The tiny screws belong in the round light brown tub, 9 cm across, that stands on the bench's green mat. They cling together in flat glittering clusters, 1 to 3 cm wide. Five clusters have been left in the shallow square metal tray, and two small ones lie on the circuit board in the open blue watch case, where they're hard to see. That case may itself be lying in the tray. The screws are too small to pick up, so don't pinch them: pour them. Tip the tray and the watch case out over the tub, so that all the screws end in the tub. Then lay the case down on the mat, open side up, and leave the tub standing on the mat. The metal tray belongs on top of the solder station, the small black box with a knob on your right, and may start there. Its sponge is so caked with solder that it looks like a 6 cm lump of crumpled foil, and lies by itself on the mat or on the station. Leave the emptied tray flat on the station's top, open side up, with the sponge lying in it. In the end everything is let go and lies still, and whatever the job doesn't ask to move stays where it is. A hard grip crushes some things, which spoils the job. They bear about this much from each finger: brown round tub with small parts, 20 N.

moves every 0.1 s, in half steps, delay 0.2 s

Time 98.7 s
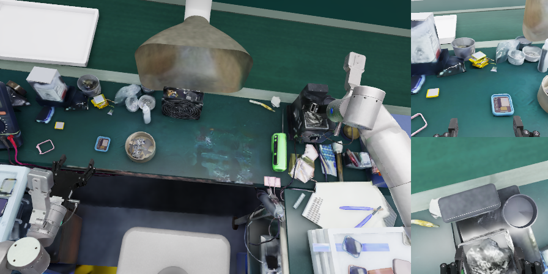C568 R603682347513590542595500470064e617621244 L431697312514534593599500486070e410651176

R500470497500500500505
R500468497
R498468496
R501468496
R498468493e510476495
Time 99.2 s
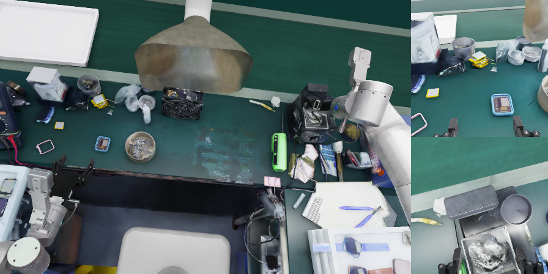C568 R603677346513590542595500469069e618618244 L431697312514534593599500486070e410651176

R498470490e512474492
R501468490
R501470490
R499472489
R499472489
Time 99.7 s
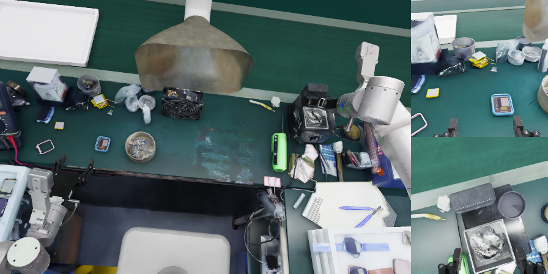C568 R602670344513590542595500470069e620614242 L431697312514534593599500486070e410651176

R498470490
R498472490e508474491
R498484496e507478495
R504490501
R502496501
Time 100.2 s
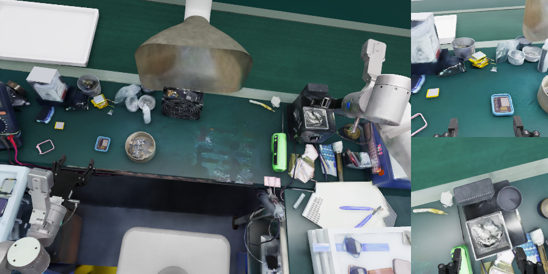C568 R601664341513590542595501470069e621611240 L431697312514534593599500486070e410651176

hold
hold
hold
hold
hold
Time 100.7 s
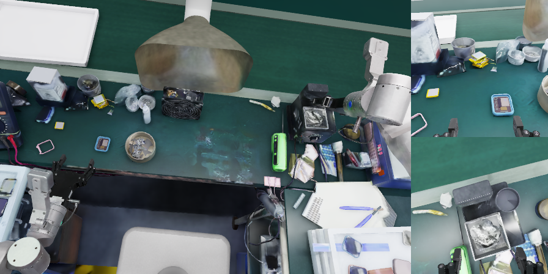C568 R601663341513590542595500470069e621610240 L431697312514534593599500486070e410651176

hold
hold
hold
hold
hold
